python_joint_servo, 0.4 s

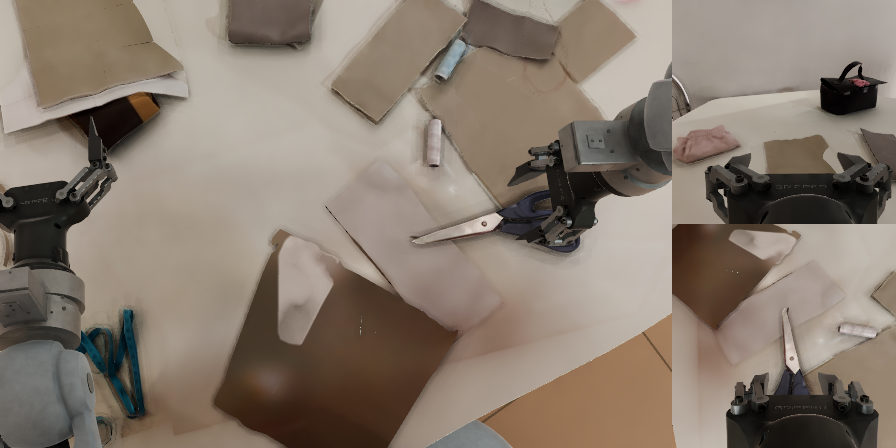R joints -118 -39 36 116 60 -7 -19, 328 -247 60, 7 37 -93, 98 -19 0, 59. L joints 84 -78 -34 -116 -11 26 6, 547 211 145, 95 -16 -26, -16 -99 2, 102. Camera 144 20 1114, 21 -7 -97, -30 -95 0
right.servo_j([-2.057, -0.689, 0.621, 2.028, 1.047, -0.125, -0.332])
right.gripper.move(0.059)
left.servo_j([1.461, -1.370, -0.587, -2.021, -0.196, 0.462, 0.100])
left.gripper.move(0.102)

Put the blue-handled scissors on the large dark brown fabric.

right.servo_j([-2.076, -0.683, 0.617, 2.006, 1.037, -0.108, -0.331])
right.gripper.move(0.060)
